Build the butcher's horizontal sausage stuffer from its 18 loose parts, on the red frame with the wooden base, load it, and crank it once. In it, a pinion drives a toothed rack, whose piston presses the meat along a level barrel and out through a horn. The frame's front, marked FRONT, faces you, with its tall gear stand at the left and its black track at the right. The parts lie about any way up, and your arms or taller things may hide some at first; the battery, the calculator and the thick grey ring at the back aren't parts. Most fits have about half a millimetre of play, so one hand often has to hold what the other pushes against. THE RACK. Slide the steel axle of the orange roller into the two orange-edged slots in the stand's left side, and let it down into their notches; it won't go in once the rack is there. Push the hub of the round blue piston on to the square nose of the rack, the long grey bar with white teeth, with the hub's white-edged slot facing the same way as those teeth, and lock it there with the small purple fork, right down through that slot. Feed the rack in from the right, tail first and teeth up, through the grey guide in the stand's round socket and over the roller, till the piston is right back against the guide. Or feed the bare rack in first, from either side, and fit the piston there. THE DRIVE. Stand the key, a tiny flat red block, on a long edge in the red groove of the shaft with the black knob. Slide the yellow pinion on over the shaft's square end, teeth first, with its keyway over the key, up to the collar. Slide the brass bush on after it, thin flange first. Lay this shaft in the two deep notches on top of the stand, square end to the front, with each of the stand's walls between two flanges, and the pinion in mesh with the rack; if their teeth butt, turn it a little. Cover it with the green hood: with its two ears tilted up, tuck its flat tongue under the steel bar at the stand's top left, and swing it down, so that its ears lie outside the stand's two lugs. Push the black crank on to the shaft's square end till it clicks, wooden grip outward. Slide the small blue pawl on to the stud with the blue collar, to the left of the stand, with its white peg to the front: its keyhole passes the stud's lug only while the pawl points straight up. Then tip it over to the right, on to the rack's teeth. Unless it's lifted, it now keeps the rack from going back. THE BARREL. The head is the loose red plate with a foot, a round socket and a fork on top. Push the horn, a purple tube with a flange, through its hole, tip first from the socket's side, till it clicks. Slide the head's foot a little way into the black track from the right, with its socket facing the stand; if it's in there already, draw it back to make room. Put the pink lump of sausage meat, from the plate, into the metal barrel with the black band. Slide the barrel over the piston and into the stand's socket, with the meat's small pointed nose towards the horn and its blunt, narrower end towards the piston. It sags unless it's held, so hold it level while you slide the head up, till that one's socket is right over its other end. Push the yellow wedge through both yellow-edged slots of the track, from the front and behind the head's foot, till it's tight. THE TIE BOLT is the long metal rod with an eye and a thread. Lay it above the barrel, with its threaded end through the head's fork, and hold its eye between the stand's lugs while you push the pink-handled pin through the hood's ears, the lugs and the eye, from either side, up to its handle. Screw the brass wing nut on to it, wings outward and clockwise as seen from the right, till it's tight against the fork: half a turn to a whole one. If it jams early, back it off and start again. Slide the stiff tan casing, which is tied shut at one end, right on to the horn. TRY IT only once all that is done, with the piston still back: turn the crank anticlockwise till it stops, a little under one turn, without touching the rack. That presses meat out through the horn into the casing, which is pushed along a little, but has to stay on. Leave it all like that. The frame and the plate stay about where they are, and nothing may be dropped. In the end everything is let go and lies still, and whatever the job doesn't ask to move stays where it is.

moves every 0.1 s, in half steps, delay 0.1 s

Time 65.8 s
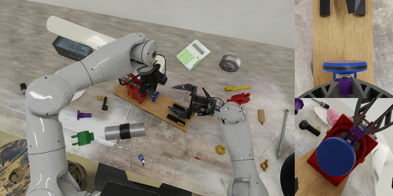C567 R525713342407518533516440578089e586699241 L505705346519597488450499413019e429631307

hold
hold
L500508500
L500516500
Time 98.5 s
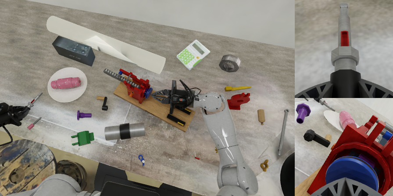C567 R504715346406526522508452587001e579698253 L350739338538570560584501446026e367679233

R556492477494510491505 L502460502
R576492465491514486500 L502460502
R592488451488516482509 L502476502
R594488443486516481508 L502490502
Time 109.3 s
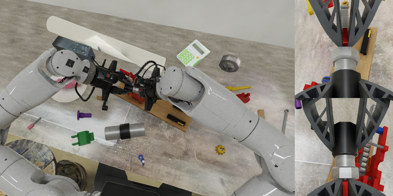C567 R493675333454583533523475594004e582628262 L483678336573568501477526406026e377645282

R500492502
R500492502
R500492502
R498492502
R498492502
R500494502
R500494502
R498494502
R498494502
R498492502
R500492502
R500496502503498503496
R500498502506498507496
R500500502503500505496
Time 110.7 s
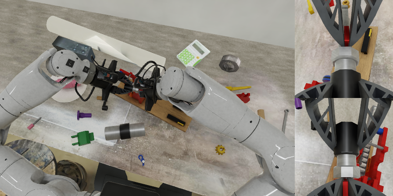C567 R493675333453582534522474594004e582627262 L483679337573568502478526406026e377645282

R501496504e501490494
R501496504e497488497
R503496505
R501496504
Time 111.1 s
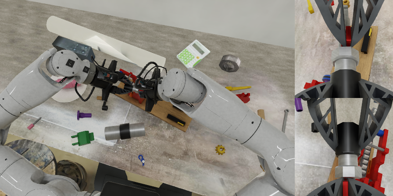C567 R492676333452581534522474594004e583627261 L483679337573568502478526406026e377645282

R501496504
R501496504
R501496504
R501496504
R503496503
R503496503
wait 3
R500494502
R498488498
R498488498
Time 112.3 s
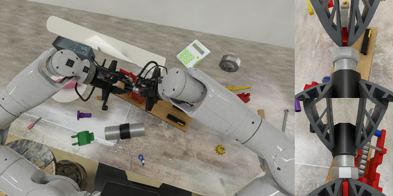C567 R493675334452581534523473594004e583626261 L483678336574568501478526406026e377645282

R498490498e494478491 L498504500
R498496498e494480491 L498504500
L498504502
L498504502
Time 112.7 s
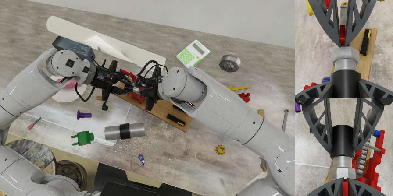C567 R493674334452581535523473594004e582624260 L483678336574568501477526406026e377645282

R496496499 L498504502
R496496499 L498504502
L498502502
L498504502
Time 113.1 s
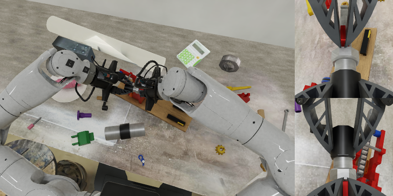C567 R493674333452581534523473594004e582624260 L483678336573568501477526406026e377645282

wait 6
R502502498500498502496
R503506495
R505508497
R503506497
R502512502
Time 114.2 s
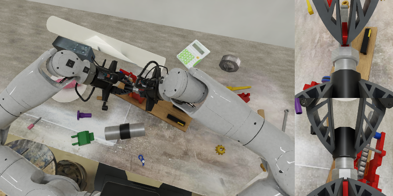C567 R493674333451580535522473594004e583624259 L483679336573568501478526406026e377645282

R502518502
R502516502e497492497
R502508500e497490495
R504504499
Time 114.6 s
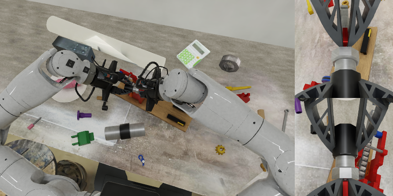C567 R493676334451580534522473594004e582624259 L483679336573568501478526406026e377645282

R502504500
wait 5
R500502500
R500500502
R500500502500500500517
R502500500500500500517
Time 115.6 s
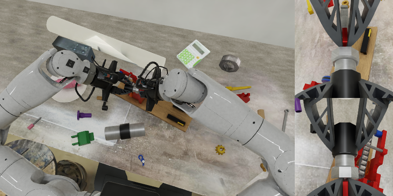C567 R493676334451580534522473594006e582623259 L483679336573568501478526406026e377645282

R500500500500500500512
hold
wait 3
R507486494
R516474488
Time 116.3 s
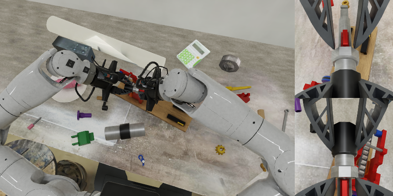C567 R493676333451580534522473594019e583623258 L483679336573568502478526406026e377645282

R533464483
R544462476e521476455
R571484470497506495513e528482443
R595508465494508489513
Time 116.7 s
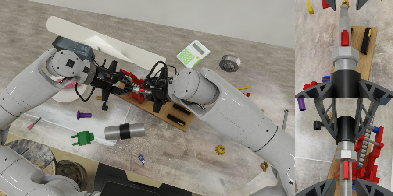C567 R498670330451580534522473594019e585621253 L483679336573568502478526406026e377645282

R603528463491508488516
R602534461491510486510
R598544460486510483514
R594548461486508483510
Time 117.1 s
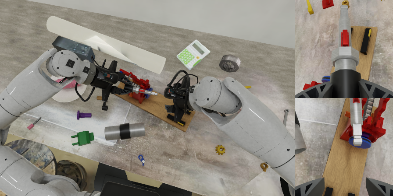C567 R518674323461586532525476594040e592621242 L483679336573568502478526406026e377645282

R591556460486508481513
R589560458483508479509
R585564457483508479511e506496472
R583566457483508479507e503494475
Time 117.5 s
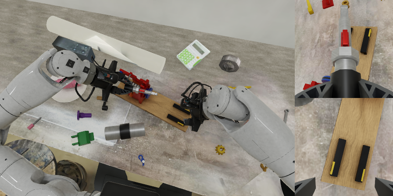C567 R539687314478595523527484595058e596623234 L483679336573568502478526406026e377645282

R580570454483506477505
R576570453482506475500
R573572451482506475500
R573574451482506475500
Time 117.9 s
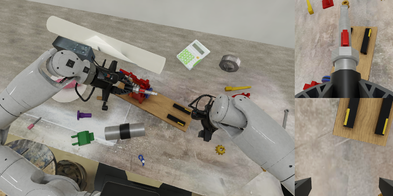C567 R556701305496599512529490595064e596622231 L483679336573568502478526406026e377645282

R570576448480506476500
R568578446480506476500
R563576449483504477500
R557572453483504477500e488492527
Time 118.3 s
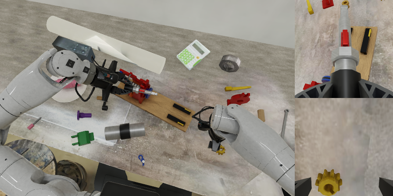C567 R571716296514599500531496595064e596623233 L483679336573568501478526406026e377645282

R539552463486504485500e483486526
R527532474491502488500
R513516487497500495500
R503506493
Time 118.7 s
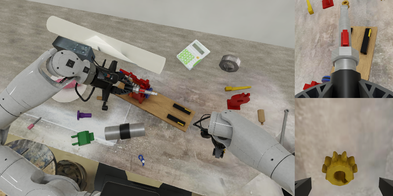C567 R579725290524597492533499594064e594622237 L483679336573568501478526406026e377645282

hold
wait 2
R503514497
R507530496500502498500
R514552491
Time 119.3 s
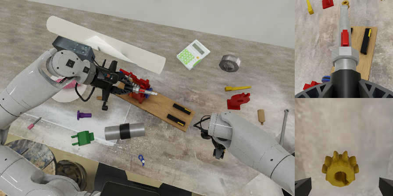C567 R579728289525597492533499594064e595623237 L483679336573568501478526406026e377645282

R518564490
R516558488e499516523
R510544492e493504524
R507520496498500498460
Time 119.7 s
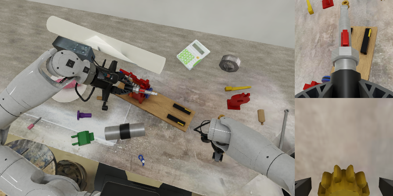C567 R582739288525597492534499594064e596627240 L483679336573568501478526406026e377645282

R503508497498500498460
R502502500498500500460
R500500500500500500460
R500500500500500500460
